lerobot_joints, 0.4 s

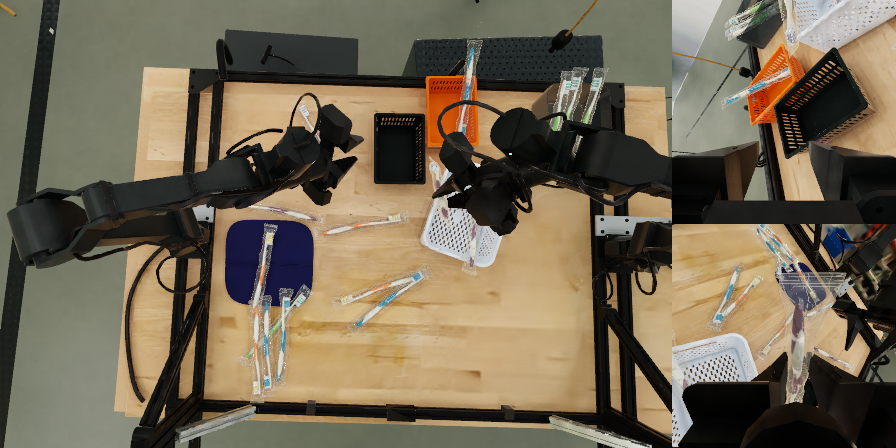R joints -18 95 80 -37 -24 -67, 69 -27 210, -21 65 -73, 59 68 44, 18. L joints 25 73 34 8 -4 -118, 163 122 163, 41 -75 -52, -61 20 -77, 42. Camera -48 154 873, 10 0 -100, 3 -100 0
{"right_j1.pos": -18.2, "right_j2.pos": 95.5, "right_j3.pos": 79.5, "right_j4.pos": -36.7, "right_j5.pos": -24.3, "right_j6.pos": -67.1, "right_grip.pos": 22, "left_j1.pos": 24.7, "left_j2.pos": 72.8, "left_j3.pos": 33.5, "left_j4.pos": 8.0, "left_j5.pos": -4.2, "left_j6.pos": -118.0, "left_grip.pos": 53}

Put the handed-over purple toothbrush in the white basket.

{"right_j1.pos": -7.5, "right_j2.pos": 114.5, "right_j3.pos": 108.9, "right_j4.pos": -78.7, "right_j5.pos": -12.4, "right_j6.pos": -75.1, "right_grip.pos": 0, "left_j1.pos": 36.0, "left_j2.pos": 90.1, "left_j3.pos": 57.9, "left_j4.pos": -33.5, "left_j5.pos": -1.5, "left_j6.pos": -94.5, "left_grip.pos": 53}
